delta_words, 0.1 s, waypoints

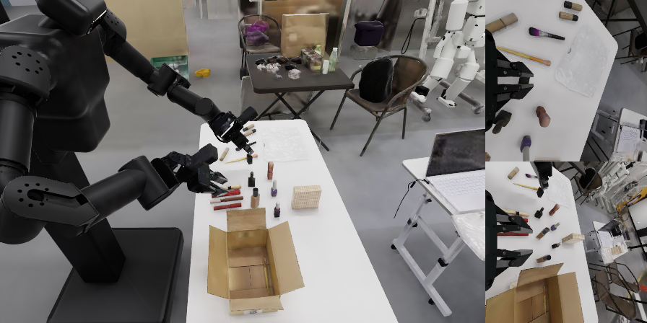R -64 645 644, 69 67 27, 12 27 -96, 33. L 28 755 972, 49 83 25, 50 -3 -87, 13. Camera 860, 0 64 77, 100 0 0

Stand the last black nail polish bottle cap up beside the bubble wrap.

R left 7 up 1 near 5 tipnear 4 ccw 6 tipright 4 open 1 L down 18 away 6 tipaway 2 ccw 1 tipleft 2 close 13
